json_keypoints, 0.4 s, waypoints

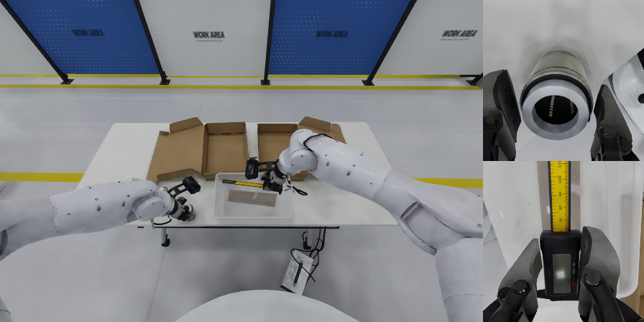R 487 -59 126, 4 34 -94, 99 -12 0, 33. L 415 253 43, 24 -24 -94, -72 -70 0, 67. Camera 132 30 772, 59 1 -81, 1 -100 -1
{"right": {"points": [482.7, -99.7, 238.3, 461.0, -55.6, 125.7, 513.8, -62.1, 125.5]}, "left": {"points": [386.8, 282.6, 156.0, 383.6, 222.9, 43.1, 446.3, 283.9, 43.1]}}

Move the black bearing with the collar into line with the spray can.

{"right": {"points": [484.1, -100.9, 241.2, 479.6, -58.5, 128.6, 499.5, -61.1, 128.6]}, "left": {"points": [387.1, 282.3, 156.3, 384.1, 222.4, 43.5, 447.0, 283.5, 43.5]}}
